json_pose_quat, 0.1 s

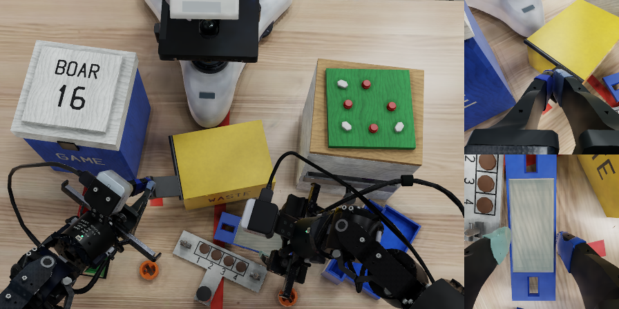R 226 -77 29, 12 45 -88, 96 -26 0, 44. L 283 102 114, 74 -52 -42, -58 -82 0, 0. Camera 58 -25 903, 33 1 -94, 4 -100 0
{"right": {"position": [0.226, -0.077, 0.029], "rotation": [0.148, -0.772, -0.588, -0.192], "gripper": 0.044}, "left": {"position": [0.283, 0.102, 0.114], "rotation": [0.164, 0.803, -0.255, 0.514], "gripper": 0.000}}

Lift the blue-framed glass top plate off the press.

{"right": {"position": [0.234, -0.088, 0.023], "rotation": [0.143, -0.772, -0.590, -0.190], "gripper": 0.000}, "left": {"position": [0.283, 0.103, 0.114], "rotation": [0.164, 0.803, -0.255, 0.513]}}
